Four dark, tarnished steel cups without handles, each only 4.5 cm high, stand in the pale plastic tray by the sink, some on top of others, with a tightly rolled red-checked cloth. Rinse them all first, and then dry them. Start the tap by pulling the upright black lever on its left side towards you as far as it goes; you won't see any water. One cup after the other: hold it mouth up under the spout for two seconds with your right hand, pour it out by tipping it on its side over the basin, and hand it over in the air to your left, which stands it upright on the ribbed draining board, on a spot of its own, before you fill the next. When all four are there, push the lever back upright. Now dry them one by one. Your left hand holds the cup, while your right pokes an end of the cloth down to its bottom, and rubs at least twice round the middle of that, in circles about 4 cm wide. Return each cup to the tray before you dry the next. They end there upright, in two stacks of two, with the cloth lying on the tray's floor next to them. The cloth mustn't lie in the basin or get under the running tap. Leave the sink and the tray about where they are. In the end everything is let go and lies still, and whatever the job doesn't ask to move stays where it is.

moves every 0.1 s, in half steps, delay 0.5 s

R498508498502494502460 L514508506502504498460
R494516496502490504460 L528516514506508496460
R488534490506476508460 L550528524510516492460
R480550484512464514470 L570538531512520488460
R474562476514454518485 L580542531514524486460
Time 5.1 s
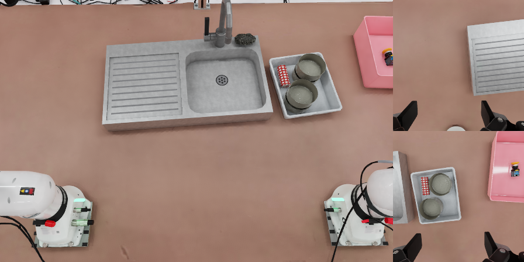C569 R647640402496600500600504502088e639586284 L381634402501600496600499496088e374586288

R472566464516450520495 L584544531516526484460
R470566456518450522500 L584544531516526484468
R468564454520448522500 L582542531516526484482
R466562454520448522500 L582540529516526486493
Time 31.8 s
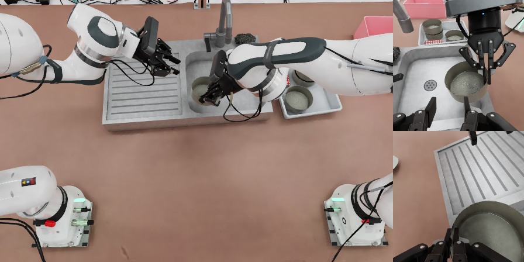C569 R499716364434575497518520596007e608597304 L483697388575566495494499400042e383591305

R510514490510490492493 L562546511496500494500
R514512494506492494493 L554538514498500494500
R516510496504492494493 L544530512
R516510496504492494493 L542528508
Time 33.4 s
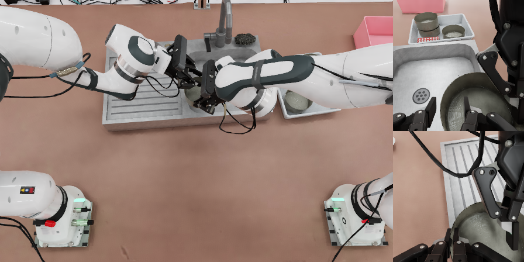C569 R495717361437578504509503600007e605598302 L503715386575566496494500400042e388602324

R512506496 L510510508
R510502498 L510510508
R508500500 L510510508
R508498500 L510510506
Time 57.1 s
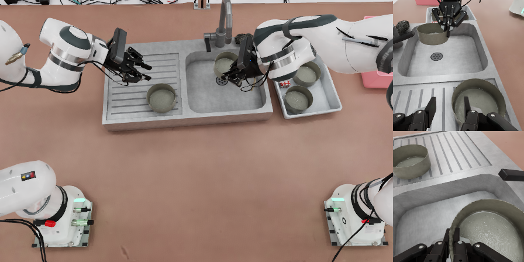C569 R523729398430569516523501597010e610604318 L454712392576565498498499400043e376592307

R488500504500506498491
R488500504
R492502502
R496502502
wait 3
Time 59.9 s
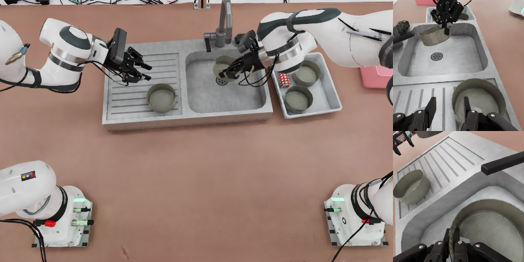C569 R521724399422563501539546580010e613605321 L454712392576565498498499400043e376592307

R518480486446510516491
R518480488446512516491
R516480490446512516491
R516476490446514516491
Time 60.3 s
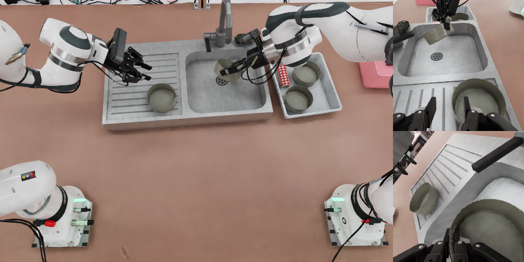C569 R522720398418556494541566563010e615605322 L454712392576565498498499400043e376592307

R514474490444514518491
R512472490444516518491
R512470490444516520491
R512470490446516520491
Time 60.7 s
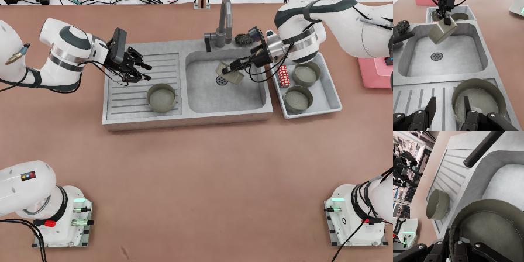C569 R523717397413547487539583540010e617606325 L454712392576565498498499400043e376592307

R512470488446516520491
R514470486446516520491
R514468484444516520491
R516468480444516520491
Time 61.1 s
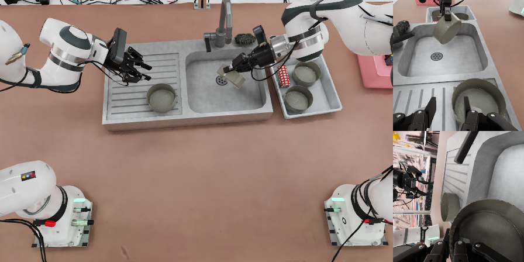C569 R524714396408537484535593513010e619607327 L454712392576565498498499400043e376592307

R516468478444516520491
R518468476446516520491
R518472476456512516491
R516474478464508514491
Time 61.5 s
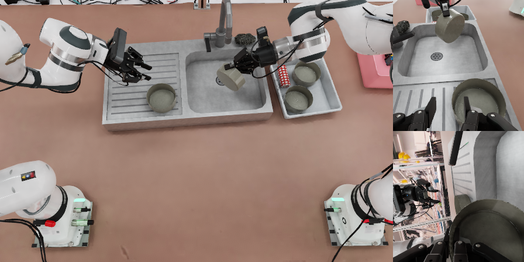C569 R524711397404523486526595482010e621609329 L454712392576565498498499400043e376592307

R514480476482502508491
R512482472496496506491
R510488464514488500491
R510490454528482498491
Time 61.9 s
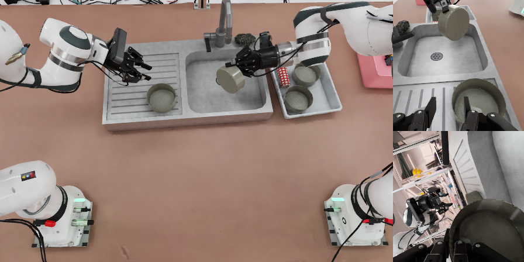C569 R525708397402514490517590460010e623609330 L454712392576565498498499400043e376592307

R510492444540476494491
R509492440546472490491
R507492438548470486491
R505492438550470484491
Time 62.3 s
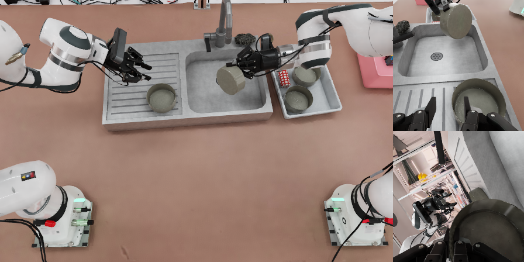C569 R525707396401512490515588455010e624609330 L454712392576565498498499400043e376592307

R505492436552470484491
R505494436552470484491
R507498434552470484491
R507500434552472484491
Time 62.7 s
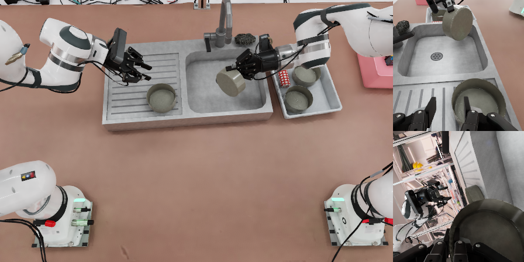C569 R525709391403517483520595475010e623608329 L454712392576565498498499400043e376592307

R507502432552472484491
R507502430552470484491
R507502432550470484491
R507502434550470484491
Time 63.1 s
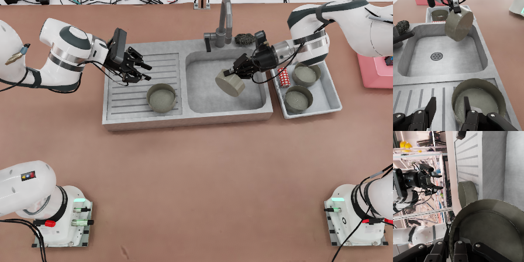C569 R522709387407528477528596502010e621606325 L454712392576565498498499400043e376592307

R505504436550470484491
R503506436552470484491
R501506438552470484491
R501506440552470482491
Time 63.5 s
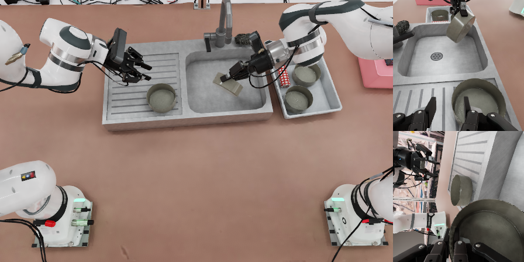C569 R519710381412542475533589532010e619602320 L454712392576565498498499400043e376592307

R499506442552470482491 L516496498
R498506444552470484491 L530492496
R496506446552468484491 L554488494500502500500
R496508448552468484491 L574482491
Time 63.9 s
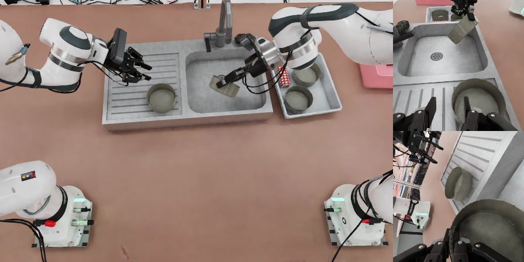C569 R515712376418553477533575557010e616600315 L454712392576565498498499400043e376592307

R494510450552468484491 L588478493
R490510452552470484491 L596474497498502500500
R488510454550470482491 L598474499
R486510458550470482491 L598476501
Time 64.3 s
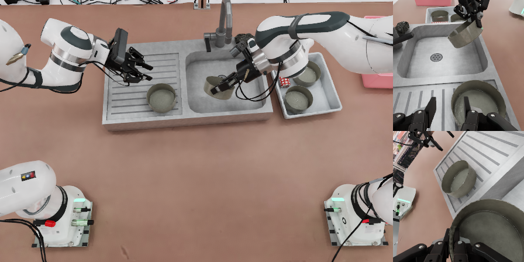C569 R510714372424562482530559575010e614598311 L457711391576565498497500400043e377592307

R490506464544472484491 L598480503
R492508468540474486491 L600486503494500498500
R496510474536476488491 L602498505494500496500
R498512478534478488491 L602510507494502496500
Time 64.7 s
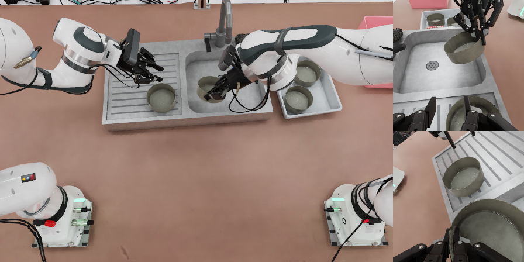C569 R503716366431572491523533591010e610597307 L471708388575566497495501400043e380592306

R500514482528480490491 L598528511494502496500
R500516484524482490491 L594542513494500498500
R506516490516484492491 L570540515494500498500
R512514494510488494491 L562542515494500498500
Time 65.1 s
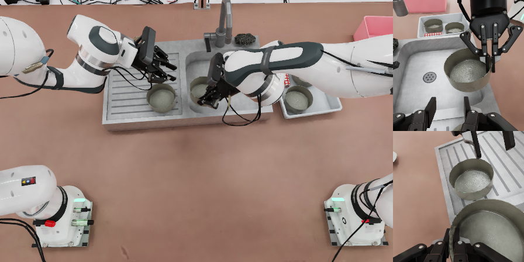C569 R498717363435576498517516597010e608597304 L482704386575566497495501400043e382592308

R514512498506490494491 L552542516
R516508498506492494491 L542534516
R514508498506492496491 L542532514
R514508498504492496491 L540530514
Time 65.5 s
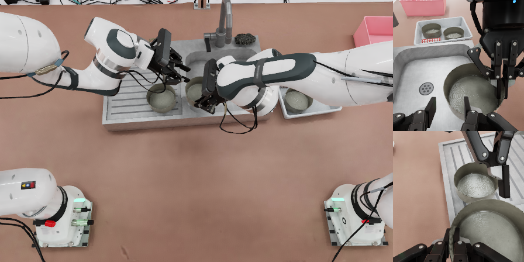C569 R496717361438578504511504599010e606598303 L494708385575566497495501400043e385596314

R514508496504492496491 L534526514
R514508496504492496491 L532528514
R514508496504492496491 L528528514
R514508496504492496491 L528528514
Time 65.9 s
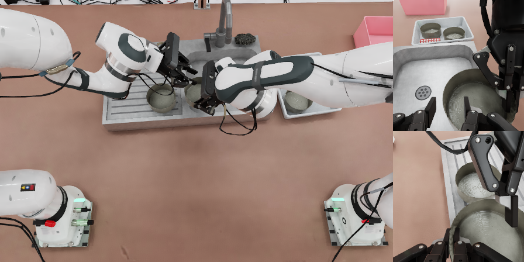C569 R496718361438578504510503599010e605598303 L498711385576565496496500400043e386599319

R514508496504492496491 L524526514
R514508496502494496491 L526526514
R514506498 L526528514
R510502500 L526528514
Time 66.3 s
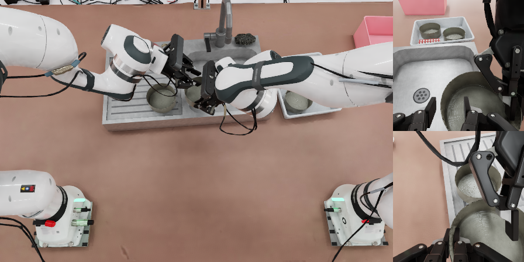C569 R496718361438578504510503599010e605598303 L501713385576565496496499400043e387601322

R508500502 L522526512
R508498502 L518522514
R508498502 L514520514
R508498502 L512518514
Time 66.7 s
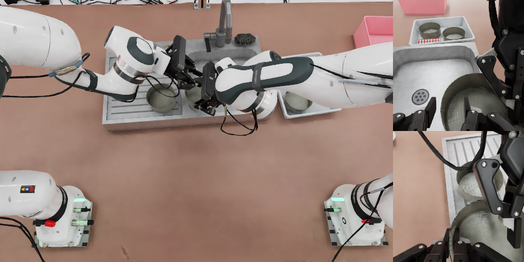C569 R497719360439579503507501600010e605598303 L503714385576565496496499400043e388602324

R508498502 L512518514
R508498502 L512518514
R508498502 L512518514
R506498500 L512518514
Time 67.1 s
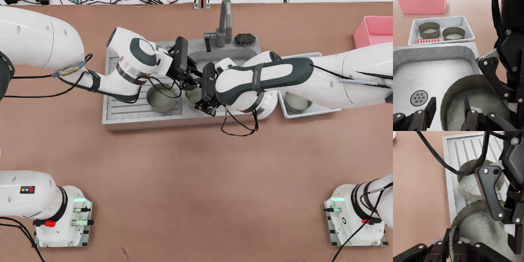C569 R497719360439579503507501600010e605598303 L504715385576565496496499400043e388603325

R504498498 L512518514
R502496496 L512518512
R500496496 L510514508
R500496496 L508506504
R500496496
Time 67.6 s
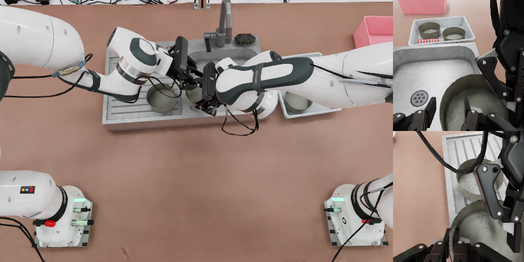C569 R498719361440580504507501600010e606598303 L504715385576565496496499400043e388603325

R500496496
R500496496 L500496498
R500496496 L498496498
R500496496 L498496498
